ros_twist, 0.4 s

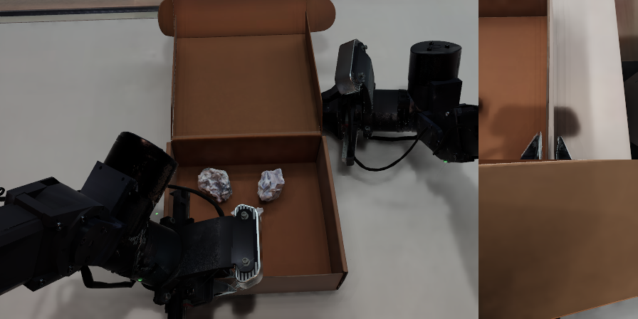R 514 -85 28, 25 94 -21, 96 -26 -2, 0. L 260 29 45, -3 -62 -78, -100 3 1, 8. Camera 76 24 600, 53 -3 -85, -5 -100 0

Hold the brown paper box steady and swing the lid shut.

right_twist: {linear: {x: 0.001, y: -0.001, z: 0.033}, angular: {x: 0.06, y: -0.02, z: 0.04}}
right_gripper: {position: 0.000}
left_twist: {linear: {x: 0.003, y: -0.002, z: 0.004}, angular: {x: 0.00, y: -0.01, z: 0.01}}
left_gripper: {position: 0.000}
